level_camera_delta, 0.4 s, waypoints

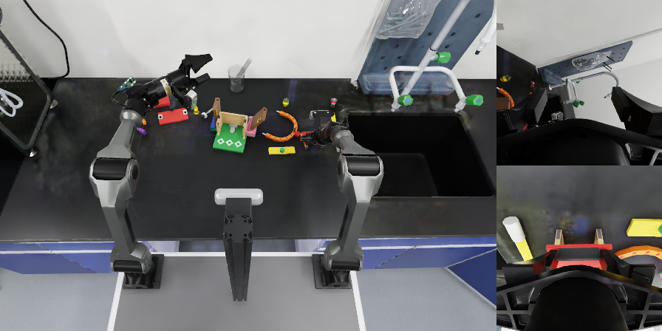R 285 977 683, -4 88 47, -100 -1 -8, 58. L -117 669 730, 82 2 57, 18 -96 -22, 86. Camera 1038, 2 87 50, 100 -2 0

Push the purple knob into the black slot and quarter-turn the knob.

R499475496499499499459 L500500500500500500500
